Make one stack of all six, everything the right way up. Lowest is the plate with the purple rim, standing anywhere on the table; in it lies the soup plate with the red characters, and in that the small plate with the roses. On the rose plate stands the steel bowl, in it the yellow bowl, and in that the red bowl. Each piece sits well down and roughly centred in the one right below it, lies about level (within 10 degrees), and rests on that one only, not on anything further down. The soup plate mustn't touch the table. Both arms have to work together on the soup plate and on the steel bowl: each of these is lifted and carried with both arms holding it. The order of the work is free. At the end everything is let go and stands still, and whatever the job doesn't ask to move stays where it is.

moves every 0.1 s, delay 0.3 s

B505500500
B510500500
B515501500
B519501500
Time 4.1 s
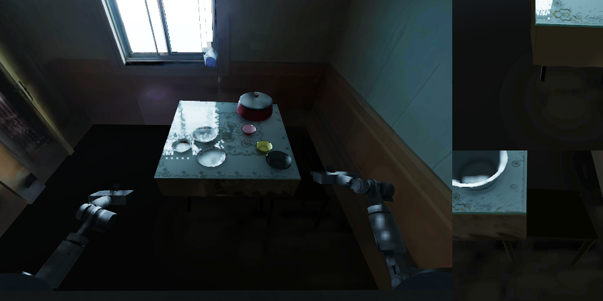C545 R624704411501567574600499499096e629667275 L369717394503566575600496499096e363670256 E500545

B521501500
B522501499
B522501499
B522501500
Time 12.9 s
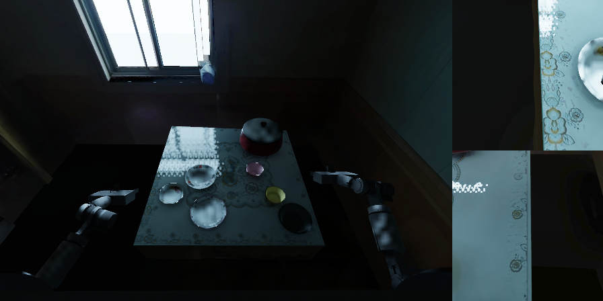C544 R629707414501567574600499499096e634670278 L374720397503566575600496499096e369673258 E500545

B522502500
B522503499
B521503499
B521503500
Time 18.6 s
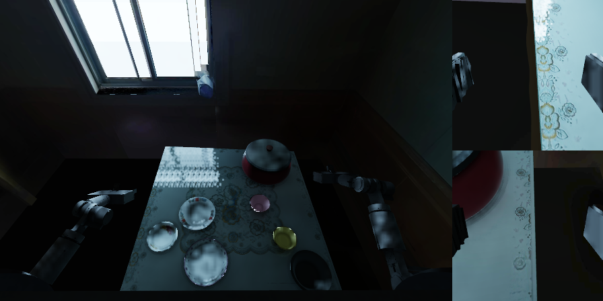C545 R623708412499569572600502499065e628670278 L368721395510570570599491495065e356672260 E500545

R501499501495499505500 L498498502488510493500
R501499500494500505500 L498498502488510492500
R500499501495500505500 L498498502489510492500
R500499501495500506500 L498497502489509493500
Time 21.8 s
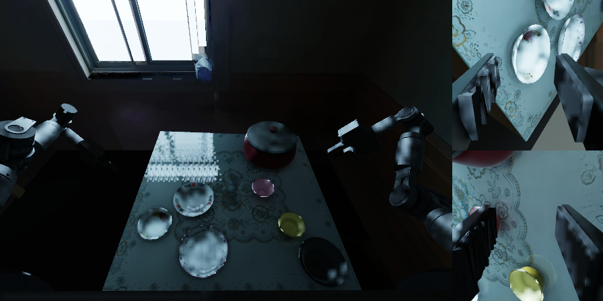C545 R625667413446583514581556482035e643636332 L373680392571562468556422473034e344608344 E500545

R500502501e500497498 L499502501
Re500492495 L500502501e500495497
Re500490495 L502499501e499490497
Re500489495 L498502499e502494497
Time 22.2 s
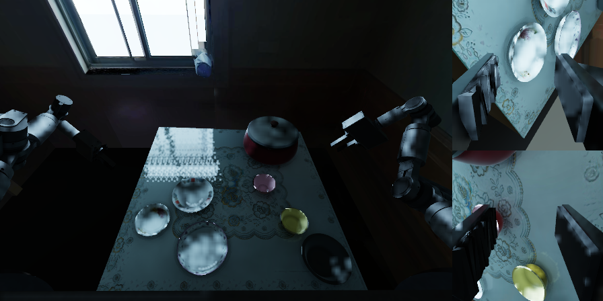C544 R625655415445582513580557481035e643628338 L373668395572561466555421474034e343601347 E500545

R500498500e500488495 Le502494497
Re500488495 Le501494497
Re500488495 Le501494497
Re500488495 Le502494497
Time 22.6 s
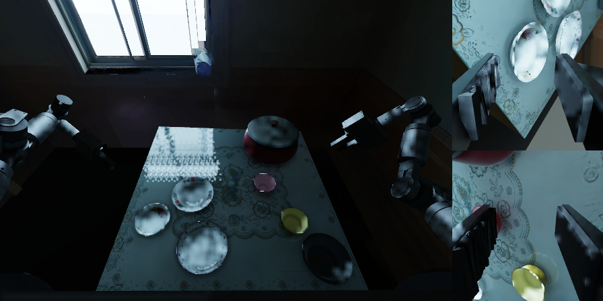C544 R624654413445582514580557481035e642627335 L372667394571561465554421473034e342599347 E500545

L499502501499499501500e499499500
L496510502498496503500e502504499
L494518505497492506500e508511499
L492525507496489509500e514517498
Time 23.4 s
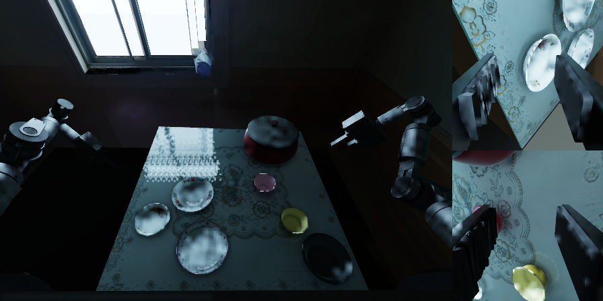C544 R624653413445582514580557481035e642626335 L369675398569567472566426486034e347605346 E500545

L518522513503493512500e524534485
L533518510505497510500e526537482
L549515504506501507500e526535480
L564511496505504503500e525534477
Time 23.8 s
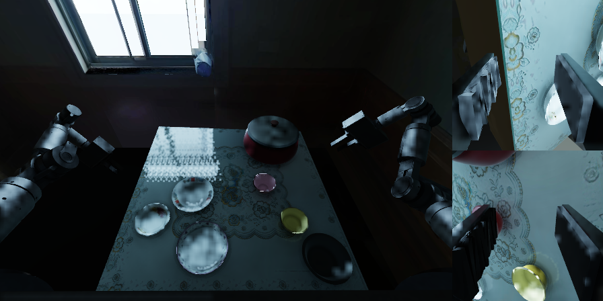C544 R624653413445582514580557481035e642626335 L370687404559579485580440499034e356618342 E500545

L574509486504506501500e523531476
L577507477504508499500e522529475
L574506469502509497500e519524477
L565504467500508496500e515519480
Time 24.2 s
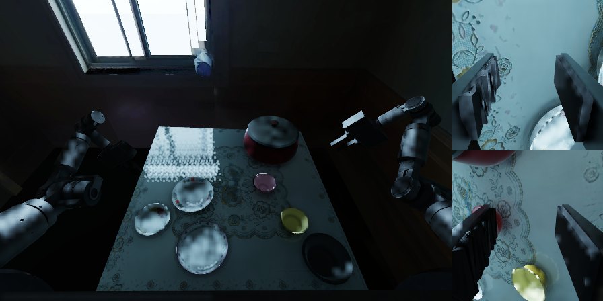C544 R624653413445582514580557481035e642626335 L394692405553584491584447493034e367633333 E500545

L549502472500506497500e511513485
L528501482500504498500e506508491
L510501493e502502497
L503500499
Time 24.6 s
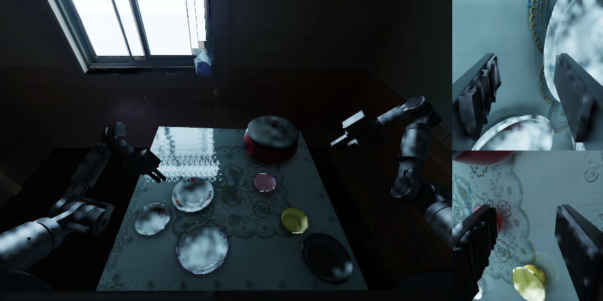C544 R624653413445582514580557481035e642626335 L424693393555582487580443482034e374643324 E500545

hold
hold
hold
hold
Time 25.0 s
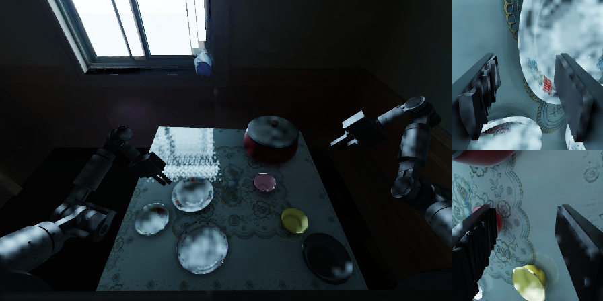C544 R624653413445582514580557481035e641627335 L428693390556582486579442480034e376645322 E500545

hold
R492505501499500499500e495502500
R467519503498501496500e481509498
R434535503497501494500e463519494
R404547498497500494500e448525488
R380552488498500494500e438529480
R361550473499500496500e432530471
R349542457501499499500e430528463
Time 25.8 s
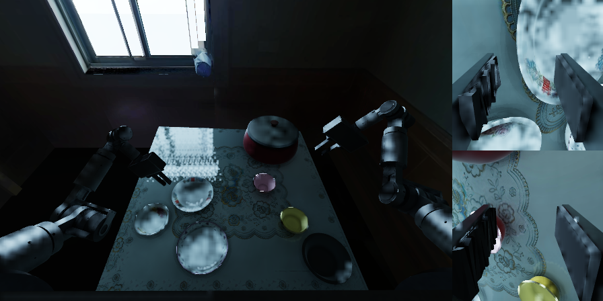C544 R604664415451586512583551477035e630632333 L429693390556582486579442480034e376644323 E500545

R349529442502498502500e434523457
R358516432502497506500e441518455
R378503432502497508500e451512458
R409496441501498507500e464507466
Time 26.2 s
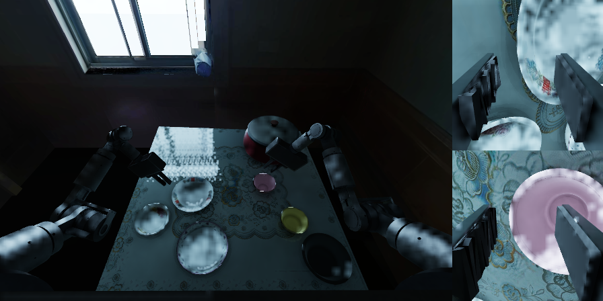C544 R542684401454588513585548476035e602644320 L429693390556582486579442480034e376644322 E500545

R447496462500498504500e479503480
R481499486e493501493
R497500498
hold
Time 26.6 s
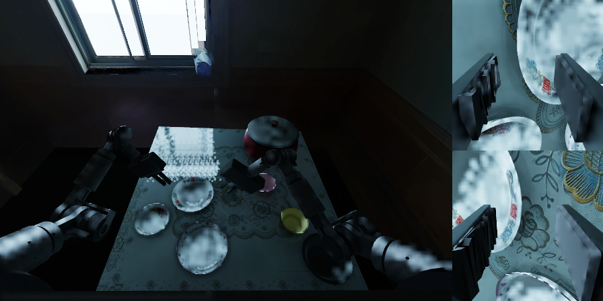C544 R495685376445583514580556480035e583649304 L429693390556582486579442480034e376644322 E500545

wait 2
R497504501 L501503501
R495508502 L503505502
R494509502 L504506501
R494510503 L504506501
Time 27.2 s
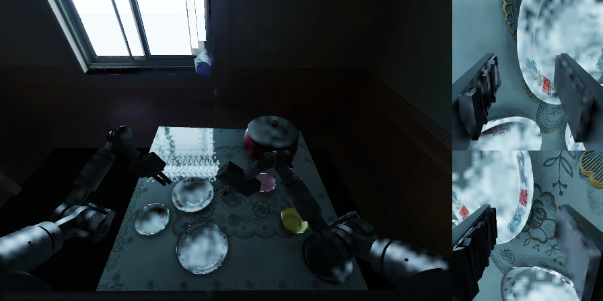C544 R492685374445582514580557480035e581649303 L429694390556582486579442480034e376644323 E500545

R494510503 L504506501
R494509502 L504506500
R494509502 L504506499
R494510503 L504506499
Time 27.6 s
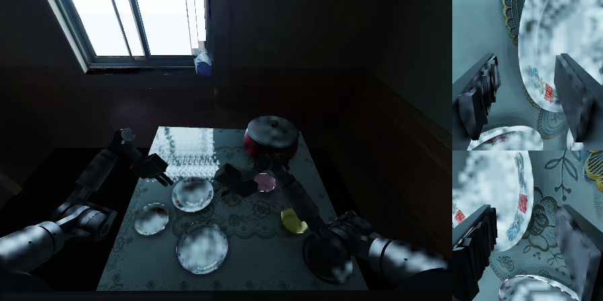C544 R490690375445582514580557480035e580649303 L430696391556582486579442480034e377644323 E500545

R493510502 L504506499
R493509502 L504507499
R494509502 L504507499
R494510502 L504506498
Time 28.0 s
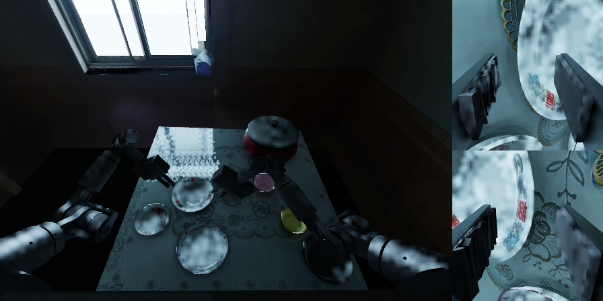C544 R487694376445582514580557480034e578647304 L432699391556582486579442480034e378644322 E500545

R493510502 L504506498
R493509501 L504506499
R494509501 L504506499
R494508501 L504506499
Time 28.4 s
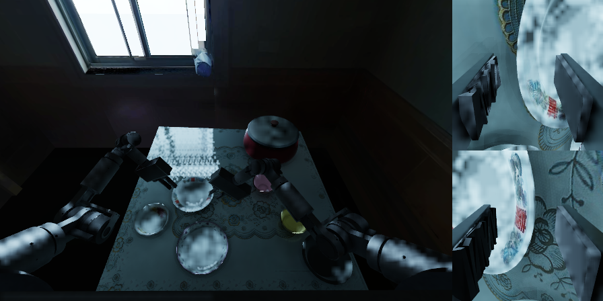C544 R484698377445582514580557480034e577646304 L434702390556582486579442480034e379645322 E500545

R496505501 L503504499
R497505501 L502503499
R496506501 L502504499
R496505501 L502504499
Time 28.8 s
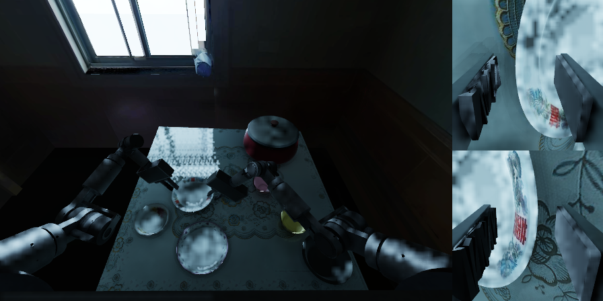C544 R482702378445582514580557480034e575645305 L436704390556582486579442480034e380645321 E500545

R496504501 L502503499
R497504500 L502503499
R499502500500500500466 L501502499500500500466
R500500500500500500466 L500500500500500500466
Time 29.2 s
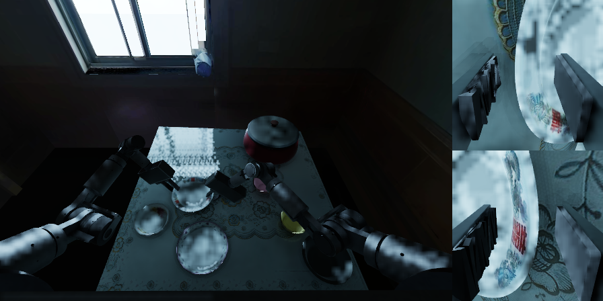C544 R480704378445582514580557480034e574644306 L437705390556582486579442480034e380645321 E500545

R499499500500500501488 L501499500500500500488
R499500500500500501488 L501500500500500500488
R500500500500501500488 L501500499500501500488
R500494500 L501494499
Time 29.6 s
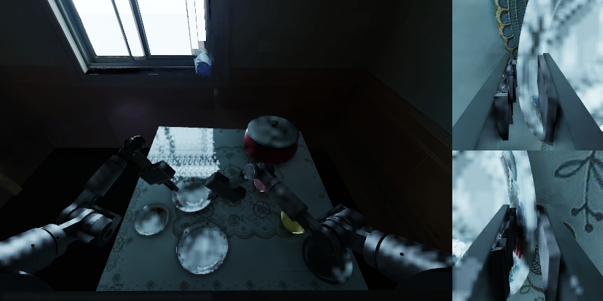C544 R480706378445582514580557481013e574643306 L437706390556582486579442481013e381645321 E500545

R499489500 L501489500
R499486501 L501487500
R499484501 L501485500
R499491501 L501491500
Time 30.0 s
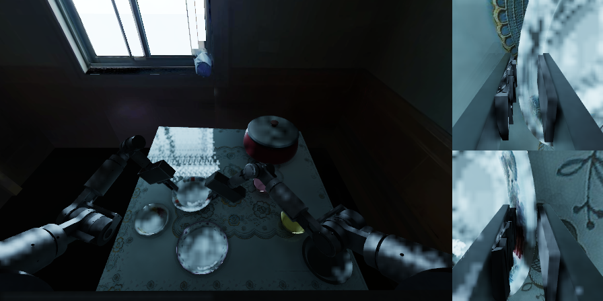C544 R480704378445582514580557481013e574644306 L437705390556582486580443481013e381645321 E500545

R500498501 L501498500
hold
hold
R499495494 L500495493
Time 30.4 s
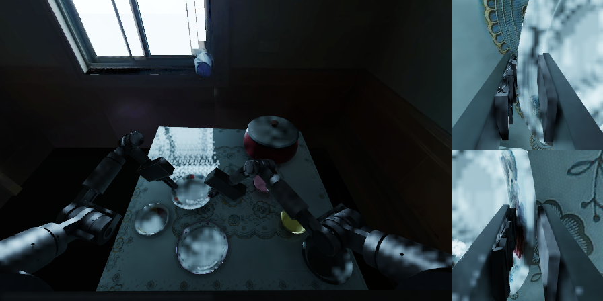C544 R480700378445582514580557481012e574643306 L437700390555582486580443481013e380645321 E500545

R498491487500499500490 L499491486
R497485478 L498486475501499500490
R497480470500498501490 L497481467501498500490
R497478467499498501490 L496480463500498499490
R497477467500498500490 L496478462500498499490
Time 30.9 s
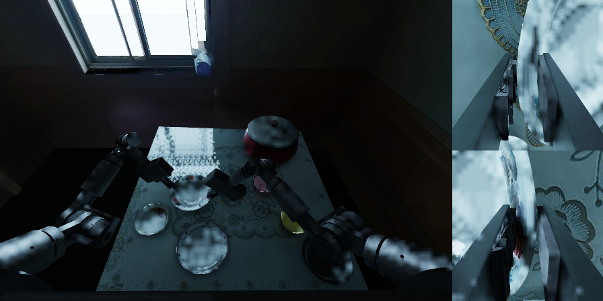C544 R479697374445582513580557482013e574645303 L436697385556582486580443481013e379648318 E500545

R496478467500498500490 L497479462501498500490
R496478467499498500490 L497479463501498500490
R497482474e503505494 L497483471
R497487481500500500490e505504498 L498487478
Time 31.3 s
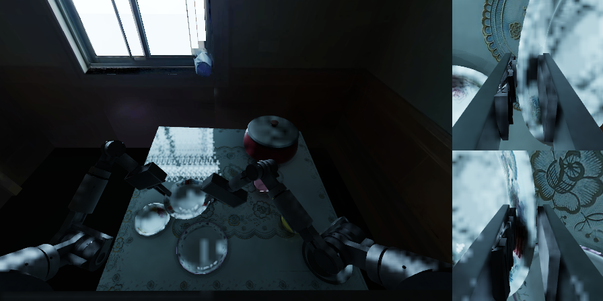C544 R478686360444582511581557485013e574649296 L434687369557582489580442485013e377656306 E500545

R499494491 L500493488
R500499498 L501499497
hold
hold
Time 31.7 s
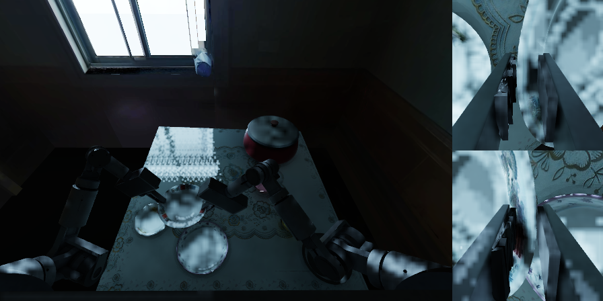C544 R477680349444582510581557487013e574651292 L433680358557582490581443486013e377660299 E500545

B496499498
B492497495
B488495492
B484493490
B482491489
B482490488
B481490488
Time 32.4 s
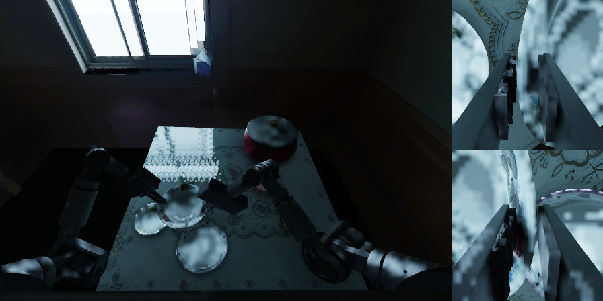C545 R479684346444582510581557486013e576655289 L435685355557582490581443486013e379665296 E500545

B481490488
B481489488
B481489488
B482489488
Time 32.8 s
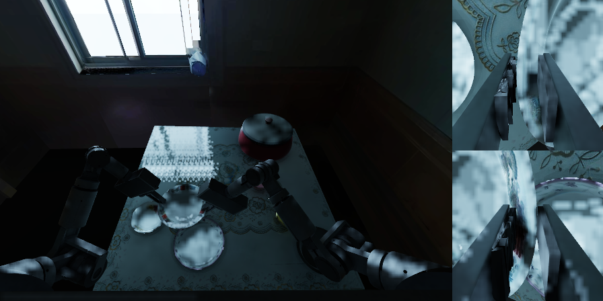C545 R479682347444582510581557486013e576654290 L436683356557582490581443486013e380663298 E500545

B482489488
B482489488
B481489488
B481489488
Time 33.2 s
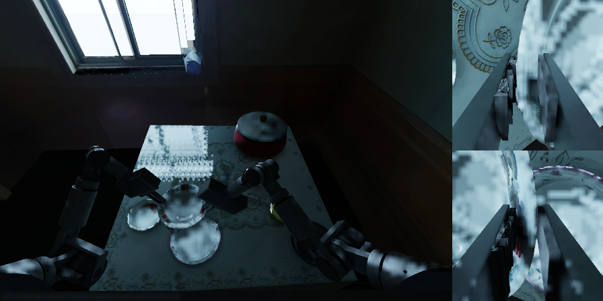C545 R472679350444582510581557487013e570651294 L429680359557582490581443487013e373660300 E500545

B481489488
B481489488
B481490488
B481490488
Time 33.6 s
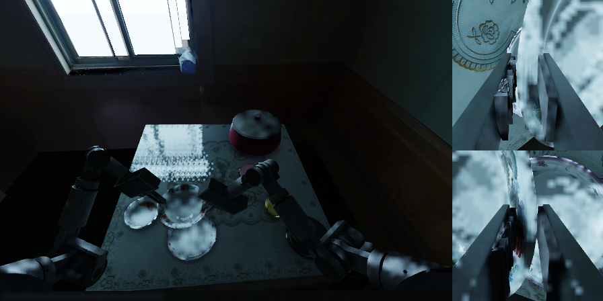C545 R481676350444582510581557487013e578647294 L437677358557582490581443487013e381657299 E500545

B482490488
B486491491
B490493494
B494495496
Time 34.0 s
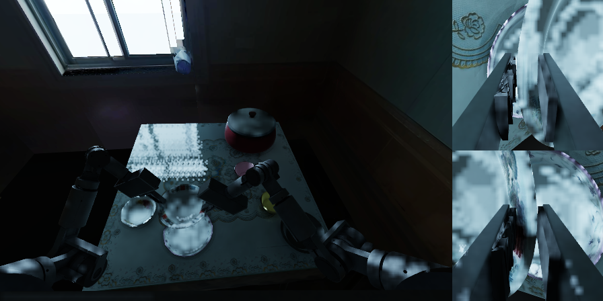C544 R482677350444582509581557487013e580648294 L438677358557582491581443487013e383657299 E500545

hold
hold
hold
hold
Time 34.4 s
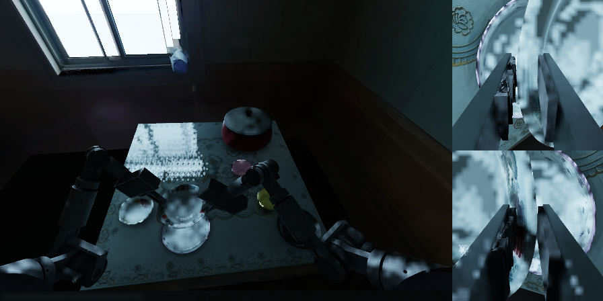C544 R477679352444582510581557486013e574651294 L434680361556582490581443486013e377660302 E500545

hold
R500504497 L500504496500500500490
R500507494 L500508493
R500509493500500501490 L500509492
R500509493 L500509492
R500509493 L500509491
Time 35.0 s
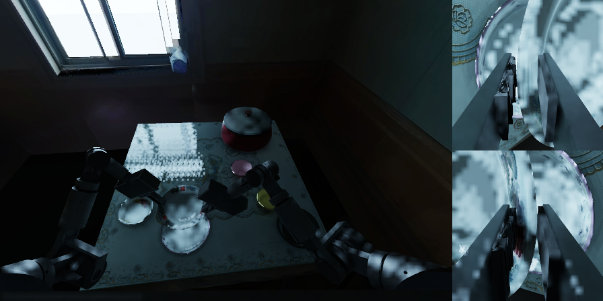C544 R479681349444582509581557488013e577652293 L435681357557582491581443488013e379661297 E500545

R500509493499499500490e507504500 L500509491501500500490
R501509492e508504501 L500510491
R501509493 L500510491
R500509493 L500509491500500500490
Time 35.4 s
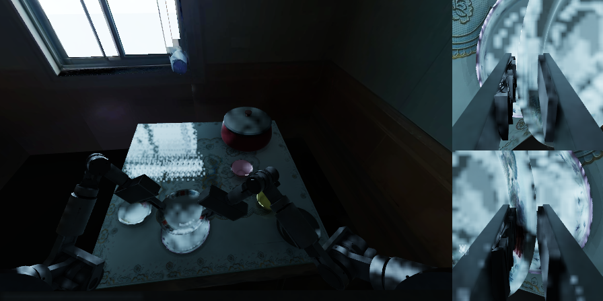C544 R479685346443582509581557488013e579654290 L435685353557582491581443488013e379663292 E500545

R500509493 L499509491
R500510493500500500490 L499509491
R500510493 L500510492
R500510494 L500510492500500500490
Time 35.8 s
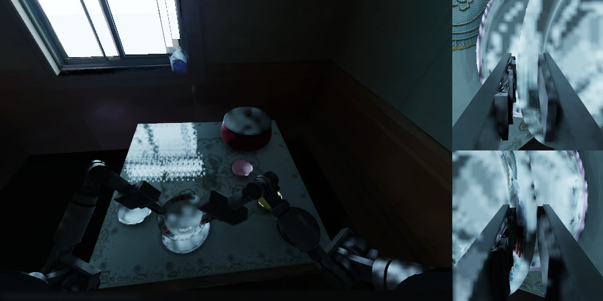C544 R479689342443582508581557489012e581656289 L435689350557582492581443489013e378665287 E500545

R500510494500499499490e506503500 L500510493
R500511495e506503501 L500511494
R501512497 L500512496
R501512498 L500512497
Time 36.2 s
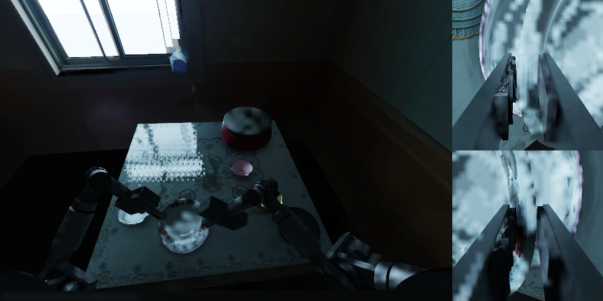C544 R479693339443582508581557490012e582657286 L435694347557582492581443490013e377666282 E500545

R500512499 L500512498
R500512500 L500512499
R500511500 L500511499
R500508500 L500508499
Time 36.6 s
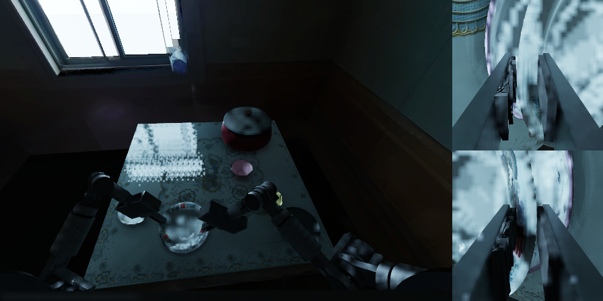C544 R479698338444582507582557490012e584658286 L435699345557582492581443490013e376667279 E500545

R500505500 L500505499
R500502500500501501514 L500502499501500500514
R500500500500501501510 L500501500501501500510
hold
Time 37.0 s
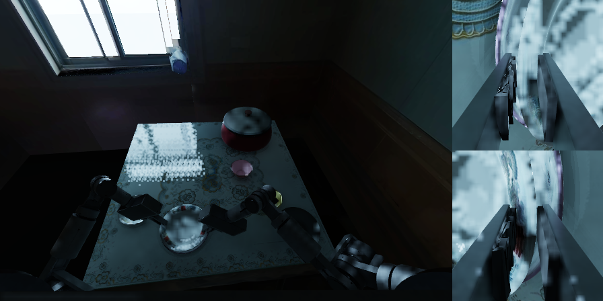C544 R479702338444582507582557490012e585659285 L435703345557582492581443490013e376667277 E500545

hold
hold
hold
R504495499 L498497500
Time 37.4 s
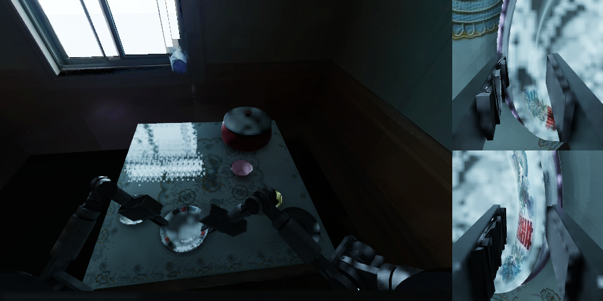C544 R479702338443582508581557490023e585659285 L435704345557582493581443489024e375667277 E500545

R507490499 L496494500
R506492500 L496494501
R506492499 L496494501
R507489499 L495494501
R508489499 L495493501
R508489499 L495493501
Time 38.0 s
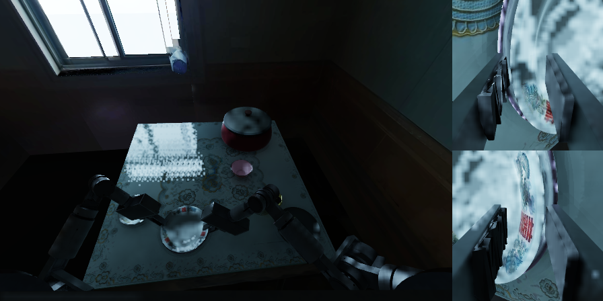C544 R481699338443582508581558490023e586660285 L433701345557582492581443488023e375667277 E500545

R508489499 L495494502
R507489499 L495493501
R506492500 L496494501
R506491500 L496495501
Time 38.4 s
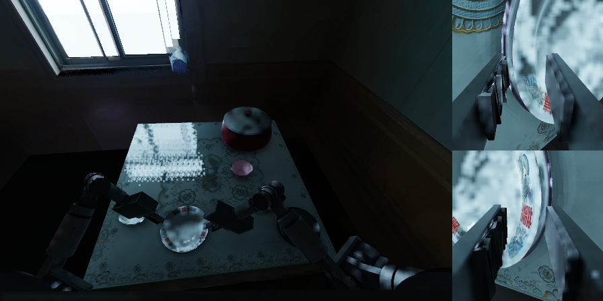C544 R484694337443582508581557490023e588660285 L431698345557582492581443488023e374667278 E500545

R506489499 L496494501
R506489499 L495493501
R507488499 L495493501
R507488500 L495493502
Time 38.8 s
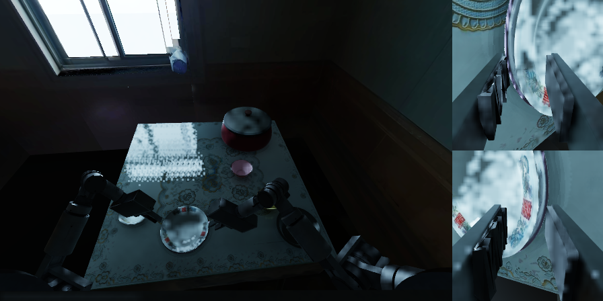C544 R487690337443582508581557490023e589660285 L429696345557582492581443488023e373667280 E500545

R506489500 L495493502
R506488499 L495494501
R505492500 L497496501
R503492501 L497495501
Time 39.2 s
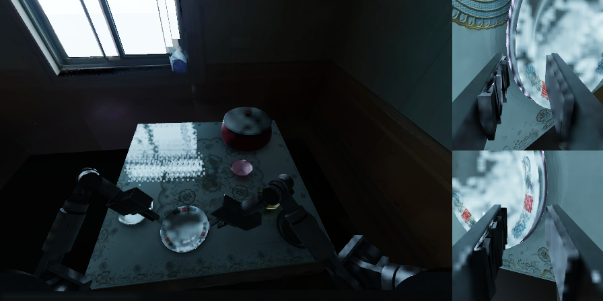C544 R490685336443582508581557490023e590660286 L427693346557582492581443488023e372666281 E500545

R503488500 L495493501
R502486500 L495493501
R502486500 L495494501
R503486500 L495494501
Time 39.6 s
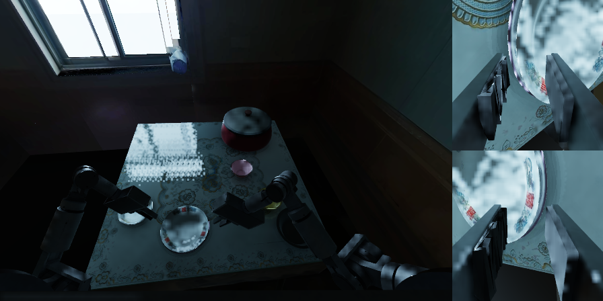C544 R492680336443582508581557490022e590660287 L426690346557582492581443488023e372666282 E500545

R503487500 L495493501
R502487500 L495493501
R501491500 L497495501
R500490500 L497495501
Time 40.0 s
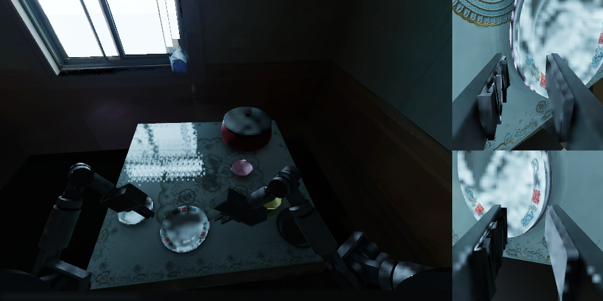C544 R494674336443582508581557490022e588659289 L424687346557582492581443488023e371665284 E500545

R500487500 L496494501
R500487500 L495494502e504499503
R500488500 L495494501e504499503
R500489501 L497494501
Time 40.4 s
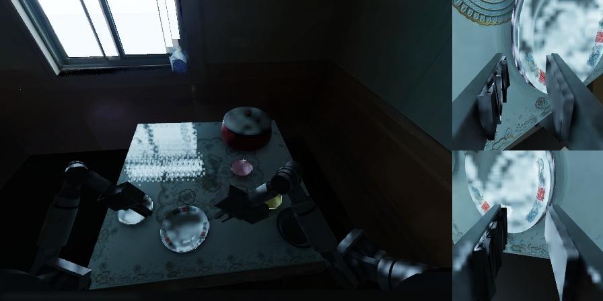C544 R494670336443582508581557490022e587658291 L422685346557582492581443488023e370665285 E500545

R500490501 L497496501
R500491500 L497496501
R500492500 L497496501
R500493500 L498497501
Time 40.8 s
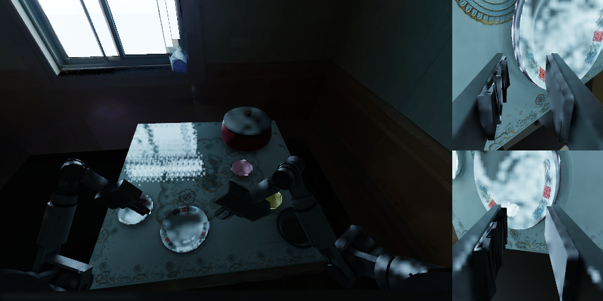C544 R494665336443582508581557490022e585656293 L420682347557582492581443488023e371665287 E500545

R500494500 L498497500
R499496501 L498498500
R499497501 L498498501
R500496500 L498498501
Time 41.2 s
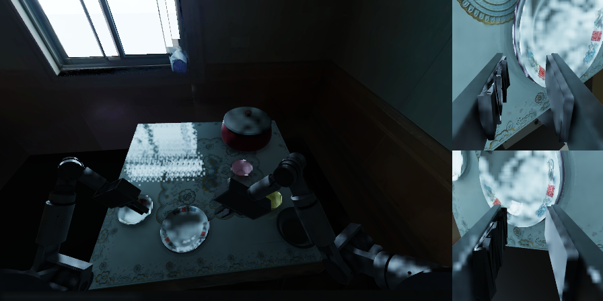C544 R494661336443582508581557490022e584655294 L419681347557582492581443488023e371664287 E500545

R500495500 L499498500
R500496500 L499498500
R500496500 L498498501
R500496500 L498498501
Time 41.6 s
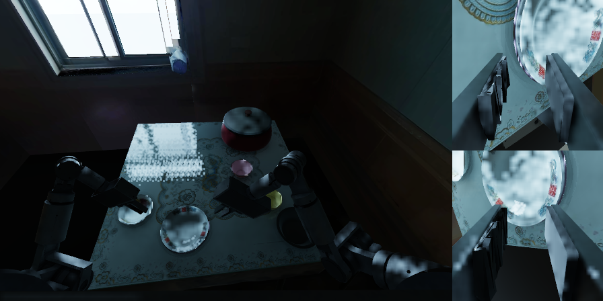C544 R494660336443582508581557490022e583654295 L419680347557582492581443488023e370664288 E500545

R500497500 L499498500
R500498500e501498506
R500497500e501498506 L499499500
R501497501 L499499501
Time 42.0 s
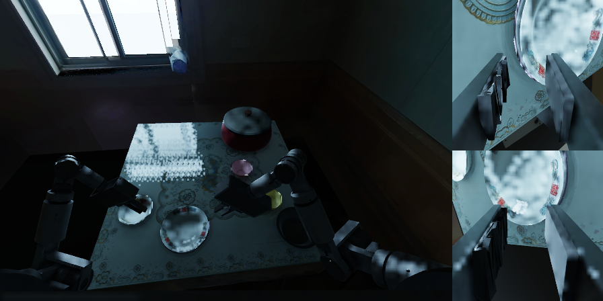C544 R494658336443582508581557490022e582654296 L418679347557582492581443488023e370664289 E500545

R500498501 L499499501
R500498500 L499498500
R500498500 L499498500
R500497500 L499499500
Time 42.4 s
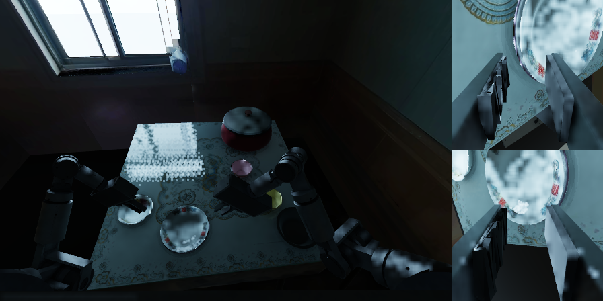C544 R494657336443582508581557490022e582653297 L418679347557582492581443488023e370664289 E500545

R500497500 L498499500
R500498500
R500498500 L499499501e505500501
R500498500 Le506500501
